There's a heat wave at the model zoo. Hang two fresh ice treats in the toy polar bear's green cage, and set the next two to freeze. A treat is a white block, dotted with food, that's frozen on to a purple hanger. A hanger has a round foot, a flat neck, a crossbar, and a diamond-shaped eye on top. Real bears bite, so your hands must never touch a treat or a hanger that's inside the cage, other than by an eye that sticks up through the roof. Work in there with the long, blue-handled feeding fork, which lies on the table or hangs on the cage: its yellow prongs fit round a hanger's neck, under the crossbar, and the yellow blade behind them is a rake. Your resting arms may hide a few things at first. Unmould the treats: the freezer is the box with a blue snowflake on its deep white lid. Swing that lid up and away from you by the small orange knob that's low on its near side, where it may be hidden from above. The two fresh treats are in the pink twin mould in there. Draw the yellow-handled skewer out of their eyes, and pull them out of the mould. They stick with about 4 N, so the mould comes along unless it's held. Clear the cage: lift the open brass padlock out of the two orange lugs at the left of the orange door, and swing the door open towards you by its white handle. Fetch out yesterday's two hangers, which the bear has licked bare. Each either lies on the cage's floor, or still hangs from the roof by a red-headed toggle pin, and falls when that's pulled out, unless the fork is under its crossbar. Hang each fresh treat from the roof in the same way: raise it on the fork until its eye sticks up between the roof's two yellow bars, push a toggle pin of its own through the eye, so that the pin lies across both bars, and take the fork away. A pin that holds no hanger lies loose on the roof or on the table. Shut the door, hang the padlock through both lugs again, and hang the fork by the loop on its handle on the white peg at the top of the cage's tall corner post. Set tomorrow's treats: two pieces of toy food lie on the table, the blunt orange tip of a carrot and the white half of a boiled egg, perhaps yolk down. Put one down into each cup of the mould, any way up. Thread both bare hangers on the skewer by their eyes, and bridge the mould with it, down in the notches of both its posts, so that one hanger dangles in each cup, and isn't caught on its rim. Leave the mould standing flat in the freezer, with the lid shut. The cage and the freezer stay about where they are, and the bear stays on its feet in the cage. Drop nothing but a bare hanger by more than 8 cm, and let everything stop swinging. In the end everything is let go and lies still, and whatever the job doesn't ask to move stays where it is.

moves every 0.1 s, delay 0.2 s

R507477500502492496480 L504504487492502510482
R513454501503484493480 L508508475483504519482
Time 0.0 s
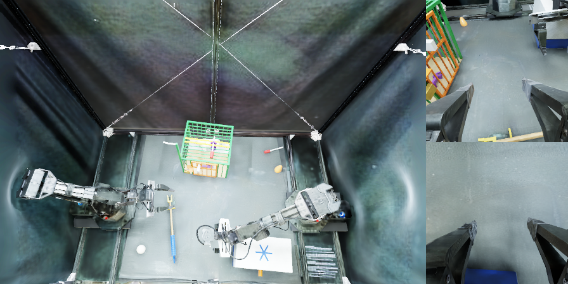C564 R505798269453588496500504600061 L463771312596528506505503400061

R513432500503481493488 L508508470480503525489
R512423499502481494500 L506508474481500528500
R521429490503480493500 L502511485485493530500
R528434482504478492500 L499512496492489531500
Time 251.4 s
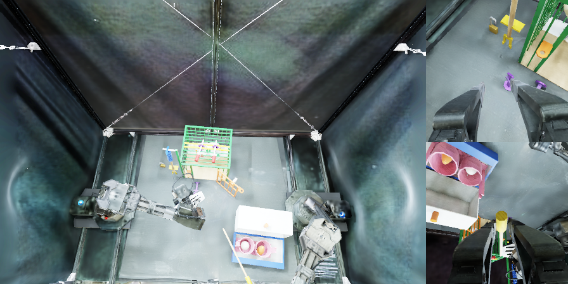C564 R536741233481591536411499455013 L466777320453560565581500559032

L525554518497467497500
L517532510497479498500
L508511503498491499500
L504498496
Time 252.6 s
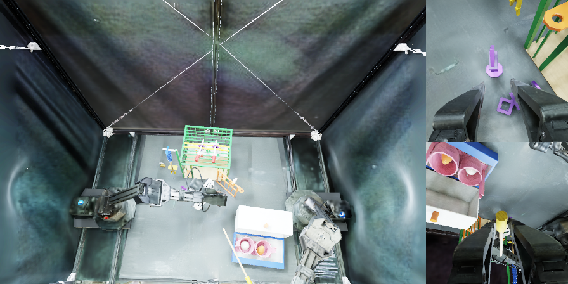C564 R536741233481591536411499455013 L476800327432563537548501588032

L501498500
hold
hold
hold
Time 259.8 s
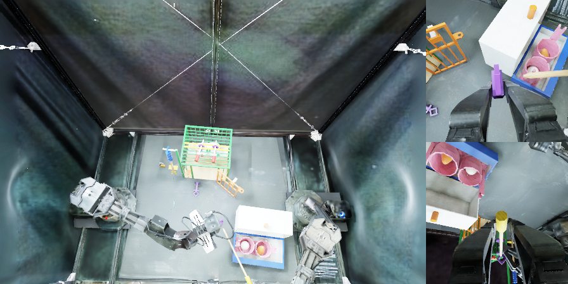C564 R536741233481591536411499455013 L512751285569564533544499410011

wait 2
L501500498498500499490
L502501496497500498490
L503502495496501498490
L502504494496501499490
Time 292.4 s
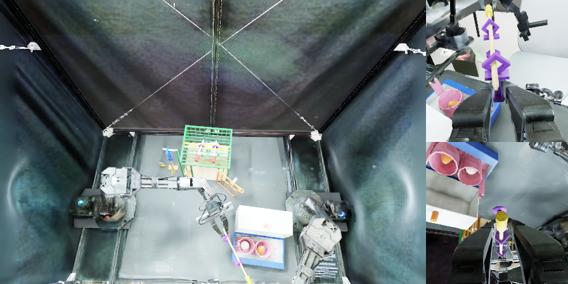C564 R536741233481591536411499454013 L518752268541521411409502458008

L503499494
L505500495
L507500494500499501493
L506500495
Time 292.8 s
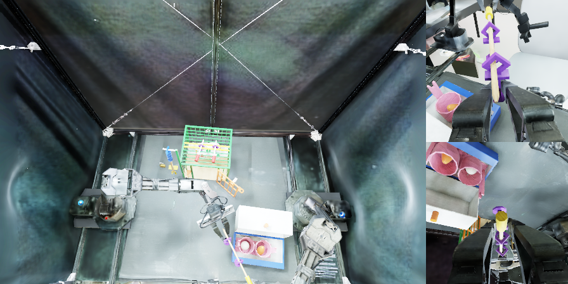C564 R536741233481591536411499454013 L520752266542520411409501458008

L504500497
L502500500
hold
hold
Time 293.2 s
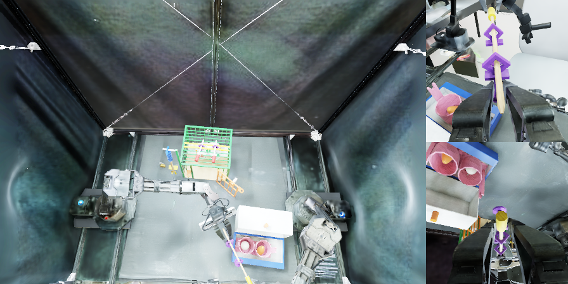C564 R536741233481591536411499454013 L522752264542521412410501457008

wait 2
L500499500500500499523
L500499500500500499523
L500499500500500500518
hold
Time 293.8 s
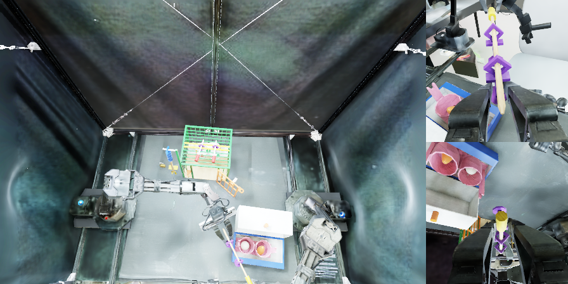C564 R536741233481591536411499454013 L522752264542520412410500457020

hold
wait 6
L494498513
L488496526
L479499534502496503500
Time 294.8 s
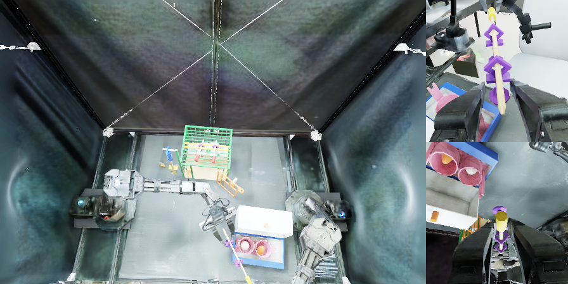C564 R536741233481591536411499454013 L521752264542521412410501457030

L473502536503492506500
L468507524504488510500
L466514515505485514500
L465517510506483515500
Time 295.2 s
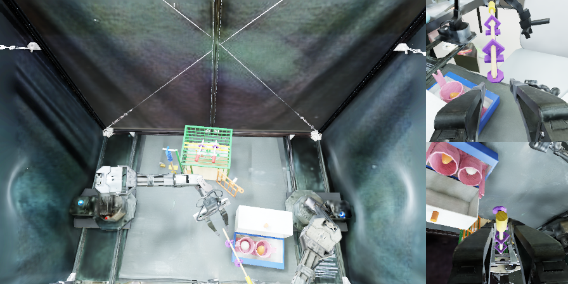C564 R536741233481591536411499454013 L515751274545524414412498453030

L464519508507483516500
L463520507507483516500
L463521506506484516500
L464523508507484515500
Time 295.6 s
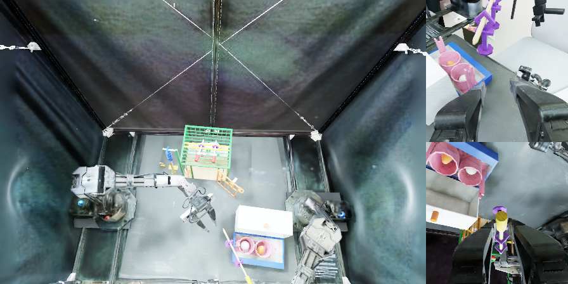C564 R536741233481591536411499454013 L504755278557538427425488435030

L465524510507484515500
L467524513507483515500
L468525515507483515500
L471525520508482513500
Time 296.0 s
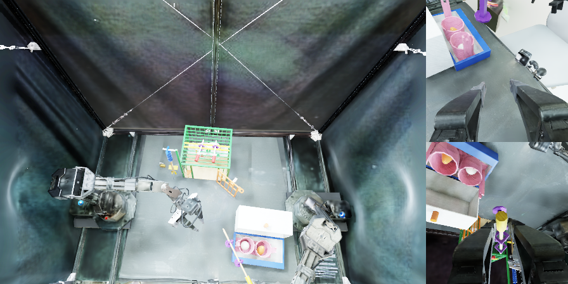C564 R536741233481591536411499454013 L492759281563553443443480420030

L473527523508482513500
L476527527508482511500
L478527530508482510500
L479527531508481509500
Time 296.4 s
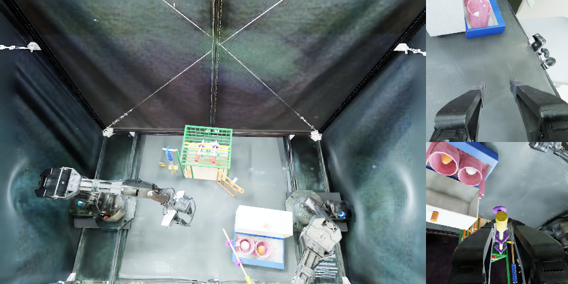C564 R536741233481591536411499454013 L482764287565565461467478408030

L479527531508480509500
L479527530508481508500
L479526531509482507500
L479527532509481507500
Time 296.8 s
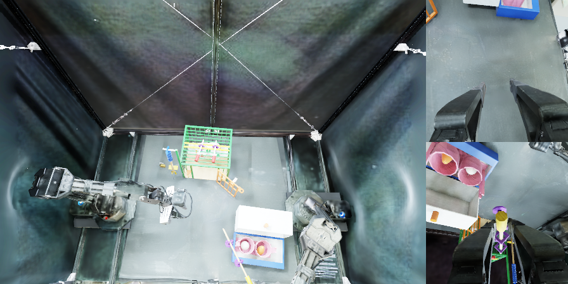C564 R536741233481591536411499454013 L475770297566573482495480402030

L479526532510481506500
L478526531510482506500
L478526531510482506500
L477526531510482506500
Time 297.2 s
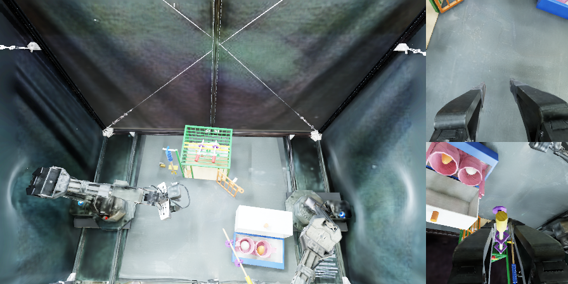C564 R536741233481591536411499454013 L469776307563577504524486404030

L477526531510482505500
L477526531510482504500
L477525532511482504500
L476525532511482504500
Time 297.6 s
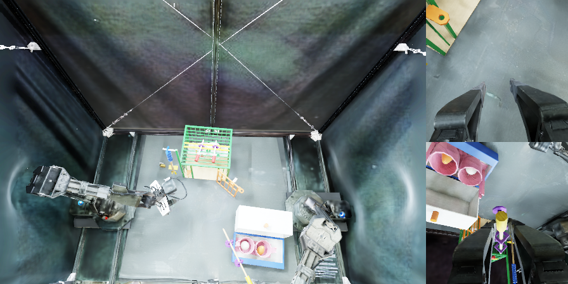C564 R536741233481591536411499454013 L462781317557578526549492413030

L476526531511482504500
L475526531511482503500
L475525531511482502500
L475524532512482502500
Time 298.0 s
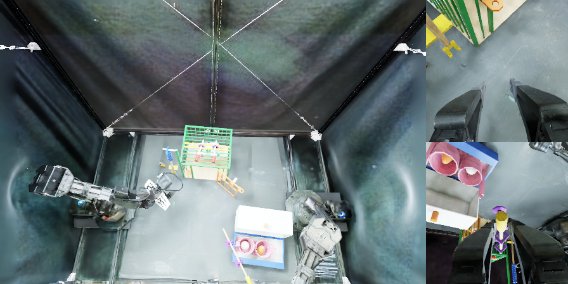C564 R536741233481591536411499454013 L455787327548575546571498429030

L474523532512482502500
L474523532513483501500
L474522532513483500500
L479516523510490502500
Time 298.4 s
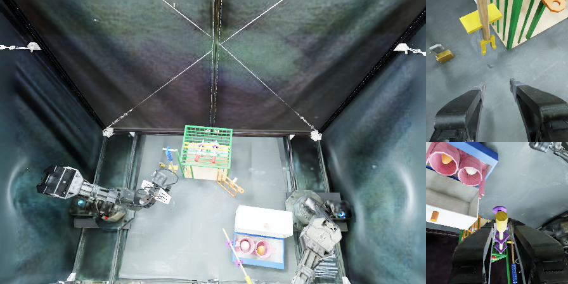C564 R536741233481591536411499454013 L449793337537568564587500450030

L480514521509491503500
L480515521508490502500
L479515522508490502500
L482511516506494503500
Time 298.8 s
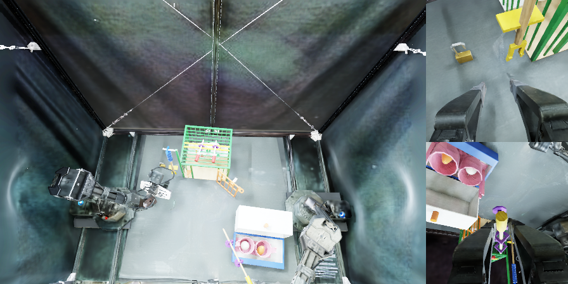C564 R536741233481591536411499454013 L444797344528560575594500465030

L483510513506495503500
L483510513506495503500
L483509513505495504500
L484508512505495504500
